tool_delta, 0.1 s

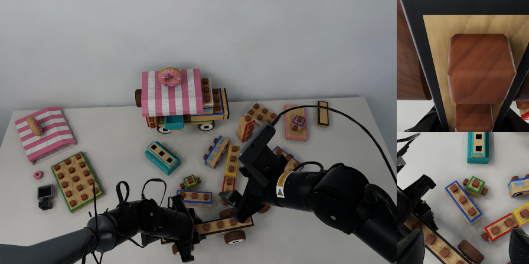R 72 541 227, -49 78 39, 63 1 77, 61. L 0 733 187, 51 85 11, -18 -1 98, 31. Camera 800, 0 84 54, 100 0 0

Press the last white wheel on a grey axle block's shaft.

R500500500500500500501 L516498515502502497469
